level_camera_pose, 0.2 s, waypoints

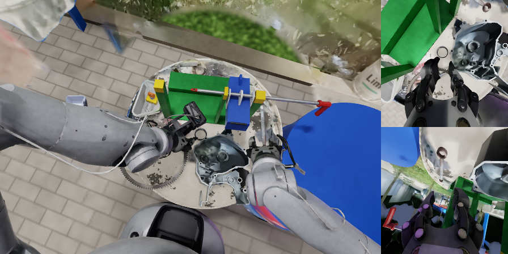R 235 696 151, 22 78 59, -94 33 -7, 44. L 4 697 175, 53 79 32, 54 -3 -84, 19. Camera 805, 0 96 28, 100 0 0
R559674288522578559406533493044 L501674294553579532554497416019

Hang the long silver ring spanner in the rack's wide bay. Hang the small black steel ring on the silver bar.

R567681283507588546400508500044 L501688302560574529544500410019
